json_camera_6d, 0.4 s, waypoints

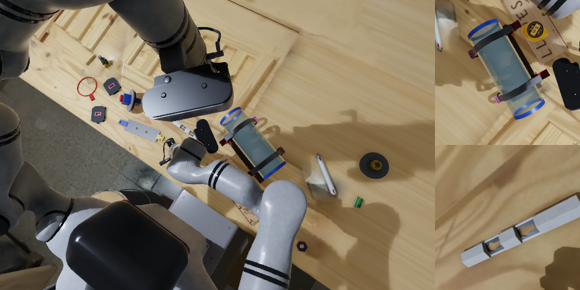R -154 20 778, -29 -2 96, 42 90 15, 18. L -11 -115 437, 23 8 97, -96 16 21, 40. Camera 763, -10 -20 -97
{"right": {"position": [-0.154, 0.020, 0.778], "rotation": [0.859, -0.446, 0.251, 0.422, 0.895, 0.145], "gripper": 0.018}, "left": {"position": [-0.011, -0.115, 0.437], "rotation": [0.136, 0.985, -0.111, -0.965, 0.157, 0.212], "gripper": 0.040}}

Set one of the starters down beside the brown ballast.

{"right": {"position": [-0.154, 0.019, 0.776], "rotation": [0.860, -0.444, 0.250, 0.420, 0.896, 0.145], "gripper": 0.033}, "left": {"position": [-0.011, -0.116, 0.437], "rotation": [0.136, 0.984, -0.111, -0.965, 0.157, 0.212], "gripper": 0.040}}
